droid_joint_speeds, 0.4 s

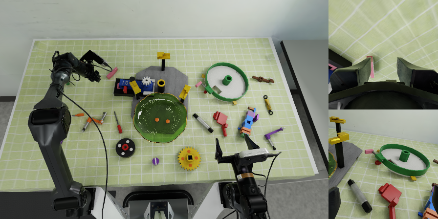R joints 1 -1 2 3 16 -10, 181 -283 161, 97 4 -24, 8 -99 14, 102. L joints 6 132 -111 -17 52 53, 548 291 67, 36 -17 -92, 62 78 10, 42. Camera -3 1 868, 41 -4 -91, -4 -100 3

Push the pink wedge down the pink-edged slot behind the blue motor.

[0.00, 0.00, 0.00, 0.00, 0.00, 0.00, 0.00, -0.06, 0.10, -0.08, -0.06, 0.01, -0.04, 0.59]
